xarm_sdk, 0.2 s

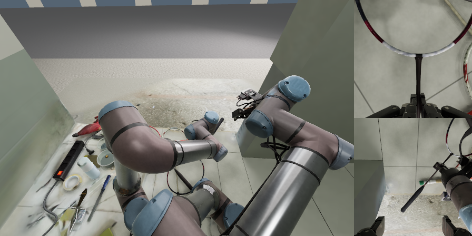R 376 -256 418, 47 2 -88, 0 100 2, 88. L 410 -105 86, 1 2 -100, 54 84 2, 7. Camera -123 56 913, 70 2 -72, 5 -100 2
right.set_servo_cartesian([375.5, -255.9, 418.2, 178.5, 27.7, 179.5])
right.set_gripper_position(850)
left.set_servo_cartesian([410.2, -105.1, 85.6, 178.9, 0.0, 147.5])
left.set_gripper_position(71)

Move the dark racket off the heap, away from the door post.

left.set_servo_cartesian([429.9, -212.0, 72.5, 177.2, 0.7, 162.9])
left.set_gripper_position(3)
